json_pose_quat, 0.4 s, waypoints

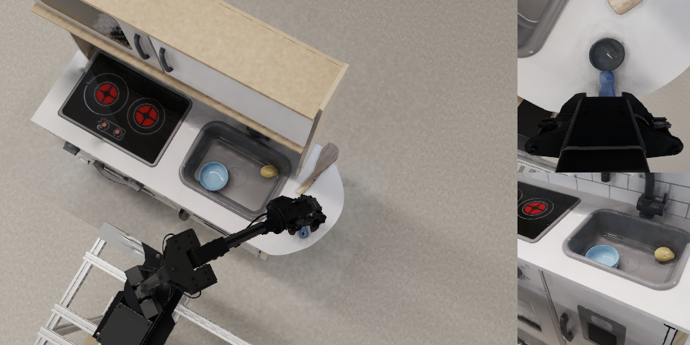R 288 -222 103, -13 -12 -98, 64 -77 1, 39. Camera 143 -195 1261, 17 10 -98, 50 -86 0
{"arm": {"position": [0.288, -0.222, 0.103], "rotation": [0.033, 0.936, 0.340, -0.084], "gripper": 0.039}}

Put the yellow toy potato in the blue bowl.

{"arm": {"position": [0.290, -0.222, 0.105], "rotation": [0.025, 0.936, 0.340, -0.084]}}
